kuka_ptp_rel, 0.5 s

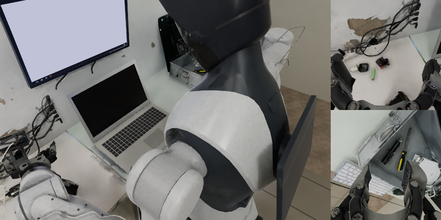R joints 68 -6 -55 -90 -17 -42 70, 426 -552 176, 33 -9 -94, 70 -64 31, 57. L joints 83 -84 -122 -127 52 -31 -64, 459 346 221, 93 -24 -28, -26 -97 -2, 120. Camera -137 415 786, 46 -58 -67, -78 -62 0

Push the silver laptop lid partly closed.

R: PTP_REL {A1 -7.28, A2 -1.21, A3 8.92, A4 -8.81, A5 2.74, A6 5.36, A7 4.46}
R: GRIP(58.2)
